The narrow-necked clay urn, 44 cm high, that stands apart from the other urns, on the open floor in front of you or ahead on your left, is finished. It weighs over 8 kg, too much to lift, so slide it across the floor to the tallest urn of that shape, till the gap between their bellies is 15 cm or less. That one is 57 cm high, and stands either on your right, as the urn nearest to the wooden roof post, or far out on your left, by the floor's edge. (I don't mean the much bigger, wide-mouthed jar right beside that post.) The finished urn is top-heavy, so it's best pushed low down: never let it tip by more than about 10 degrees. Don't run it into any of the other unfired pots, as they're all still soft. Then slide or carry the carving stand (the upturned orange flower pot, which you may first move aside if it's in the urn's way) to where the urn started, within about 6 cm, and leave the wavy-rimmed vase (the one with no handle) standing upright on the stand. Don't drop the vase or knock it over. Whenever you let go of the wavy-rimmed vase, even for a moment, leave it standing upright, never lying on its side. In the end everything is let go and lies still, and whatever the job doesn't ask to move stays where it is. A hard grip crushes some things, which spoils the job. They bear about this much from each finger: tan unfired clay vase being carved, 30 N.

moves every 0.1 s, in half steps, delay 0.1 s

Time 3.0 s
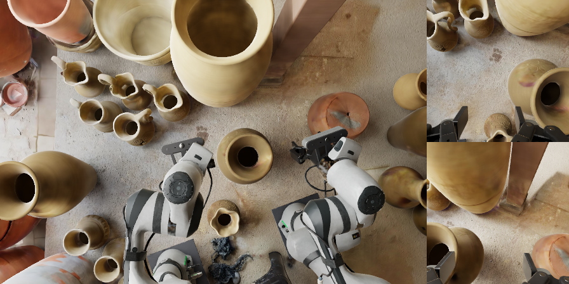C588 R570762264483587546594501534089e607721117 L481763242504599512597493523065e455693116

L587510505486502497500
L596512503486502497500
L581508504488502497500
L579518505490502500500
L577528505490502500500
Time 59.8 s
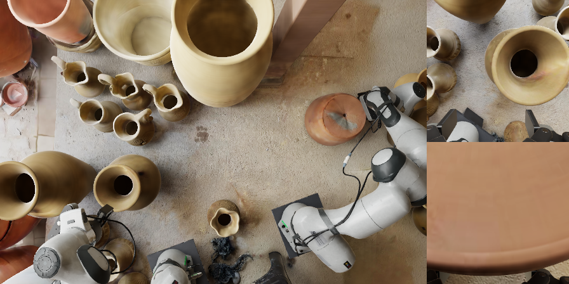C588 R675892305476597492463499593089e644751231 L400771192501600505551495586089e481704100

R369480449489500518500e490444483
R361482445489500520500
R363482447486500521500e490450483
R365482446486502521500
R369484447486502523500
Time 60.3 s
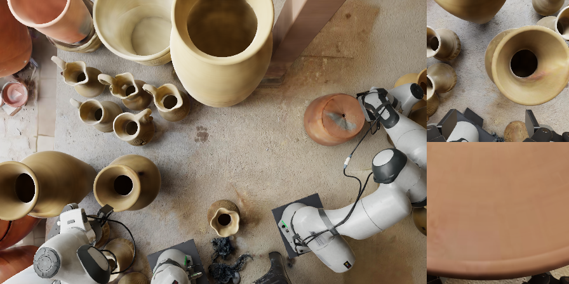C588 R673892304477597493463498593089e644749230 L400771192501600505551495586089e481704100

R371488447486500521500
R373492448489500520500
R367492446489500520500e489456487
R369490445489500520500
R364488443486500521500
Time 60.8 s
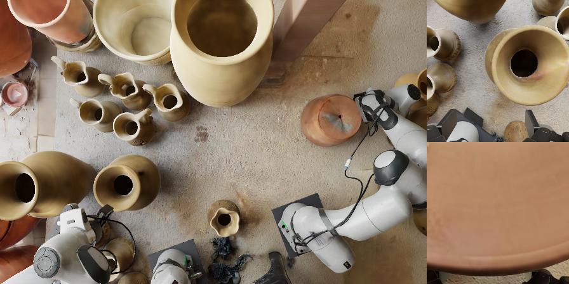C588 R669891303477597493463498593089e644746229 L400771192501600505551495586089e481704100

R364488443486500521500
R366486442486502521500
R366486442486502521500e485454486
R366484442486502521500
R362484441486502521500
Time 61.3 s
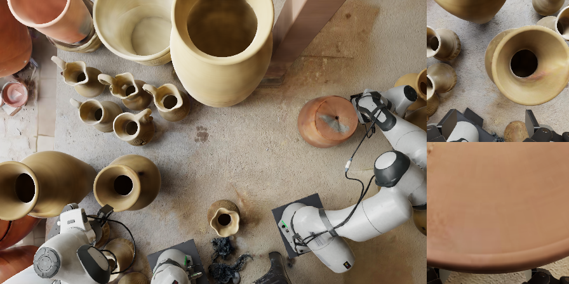C588 R665890301476597492463498593089e643744229 L400771192501600505551495586089e481704100

R364482441486502523500
R366484442486502523500
R366488442485502525500
R366486442487502526500
R368490442487502526500e490470489
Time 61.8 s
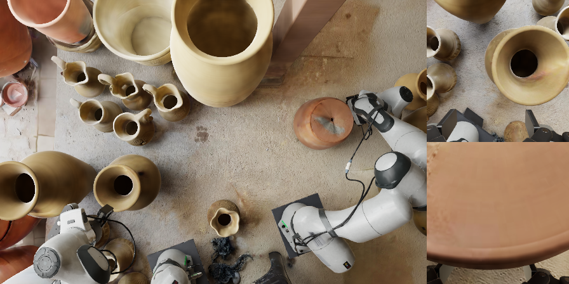C588 R660890300475596491463499593089e642741228 L400771192501600505551495586089e481704100

R368494442487502526500
R366490442485502525500
R364488441485502525500
R364482441485502525500
R362486441485502527500e488468489
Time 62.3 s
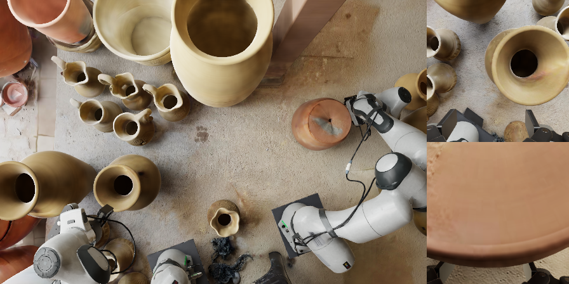C588 R657889299474596491463499593089e642740228 L400771192501600505551495586089e481704100

R365484439485502527500
R363484439485502525500
R363484439488502524500
R365482439488502524500
R361486439488502524500
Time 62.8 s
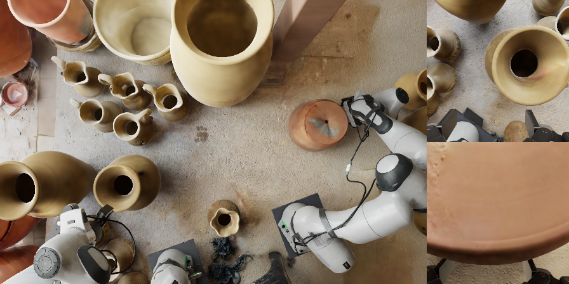C588 R653888297472595490463499593089e642739227 L400771192501600505551495586089e481704100

R372484441488502522500
R372486441488502522500
R370486441488502522500
R368484440486502521500
R365482438486502521500
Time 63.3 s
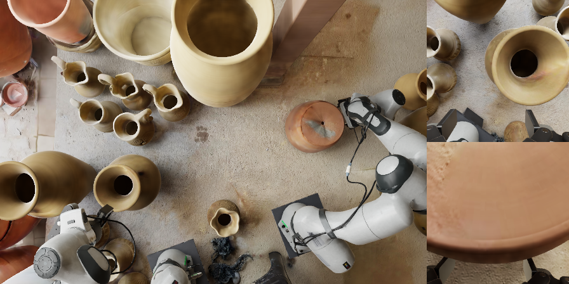C588 R648887295471595490463498593089e641736226 L400771192501600505551495586089e481704100

R371488439486502521500
R365488438486502521500e482468491
R365488438486502521500
R371488439486502521500
R369492439486502521500
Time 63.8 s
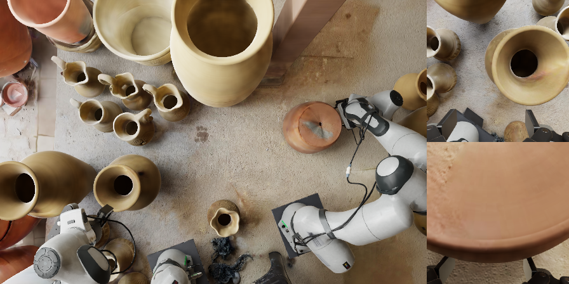C588 R645887294471595490462498593089e640735226 L400771192501600505551495586089e481704100

R371488439487502519500e481470493
R371488439487502519500
R368486436487502519500
R371486439486502521500e479468493
R373486439486504521500
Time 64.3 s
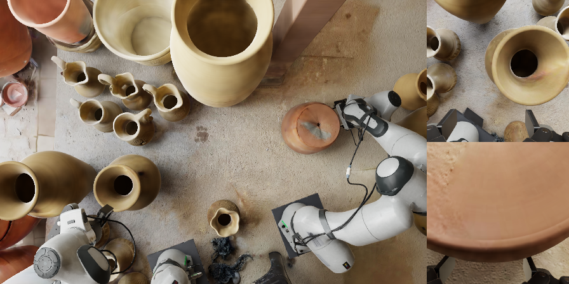C588 R643886294471595490462498593089e639733225 L400771192501600505551495586089e481704100

R367482438486504521500e477466492
R369484437486504521500e477466492
R368484436487502519500
R375484440487502519500
R380482443487502517500
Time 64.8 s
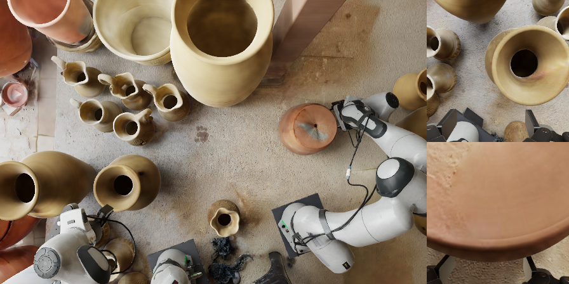C588 R639885292470595490463498593089e639732225 L400771192501600505551495586089e481704100

R380484443487502517500
R382482444487502517500
R384482444487502517500
R386482445487502517500
R390484446487502517500
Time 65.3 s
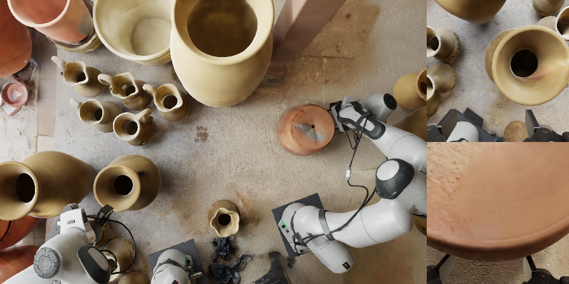C588 R636884291469595490463498593089e638730224 L400771192501600505551495586089e481704100

R393486449487502517500
R397486450487502517500
R401488451487500517500
R500500500500500500500
hold
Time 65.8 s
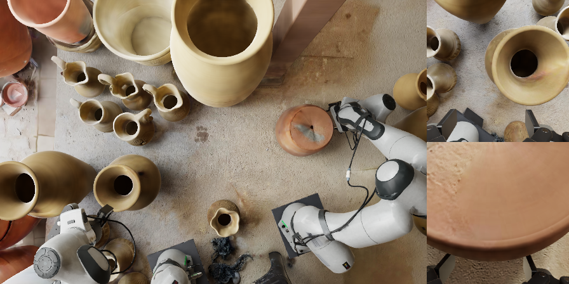C588 R635883290469595490463498593089e637729224 L400771192501600505551495586089e481704100

hold
hold
hold
hold
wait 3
R498496500
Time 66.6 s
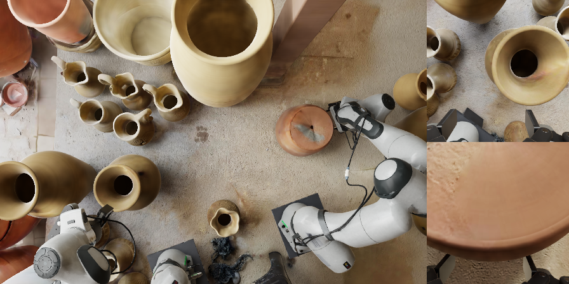C588 R635884290470595490463498593089e636729225 L400771192501600505551495586089e481704100

R498496500
R498496500e506500493
R498496500e506500493
R498496500
R498496500
R498496500
R498496500
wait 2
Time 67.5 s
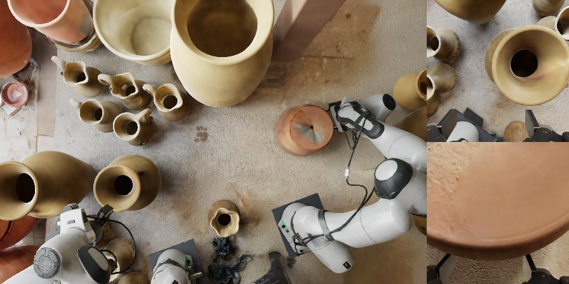C588 R635883291469595490463497593089e636729224 L400771192501600505551495586089e481704100

R499500496
R500502494
R500502494
R499502496
R499502496
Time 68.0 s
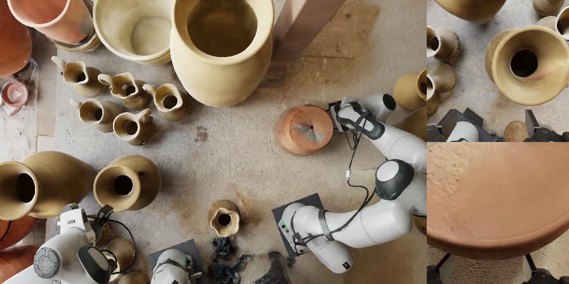C588 R635883291469595491463497593089e637729224 L400771192501600505551495586089e481704100

R499502496
R499502496
R499502496
R504502499497500505500
R510502502493498511500
R517512506490498516500
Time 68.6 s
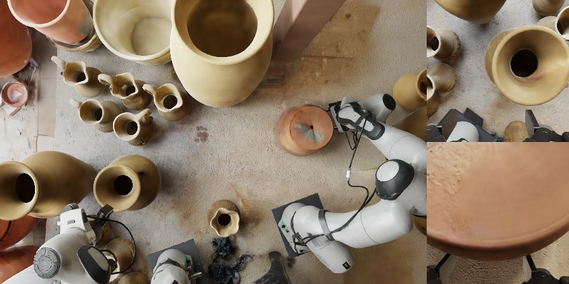C588 R635883290469594490463498593089e637729224 L400771192501600505551495586089e481704100

R521522514486498521500
R518554519491498520500
R514586526496498517500
R507610529503498513500
R506622526504498509500
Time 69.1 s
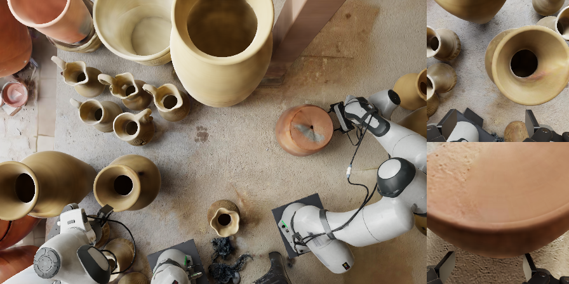C588 R637885289462591482464503593089e640734225 L400771192501600505551495586089e481704100

R492606516504496507500
R478586507503494505500
R467560498503492503500
R462536495501490502500e491518520
R453530490501492502500e487510517
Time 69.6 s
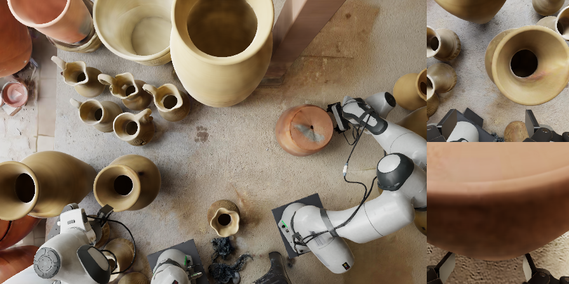C588 R636895290460590484466501594089e644743227 L400771192501600505551495586089e481704100

R442522484501492504500
R435514480499492504500
R425504477499492504500
R418498473497494505500
R409490469496494507500
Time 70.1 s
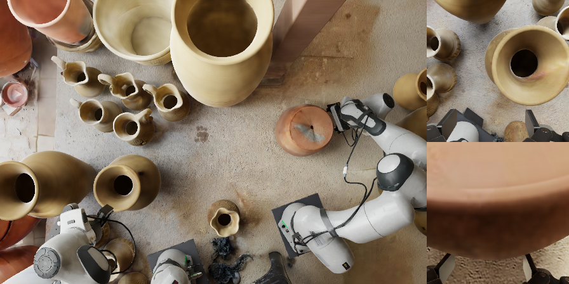C588 R636895290462591486465500594089e643741227 L400771192501600505551495586089e481704100

R400486465494494509500
R392480461491494510500
R385476457491494512500
R381476456491494512500
R382476454491494512500
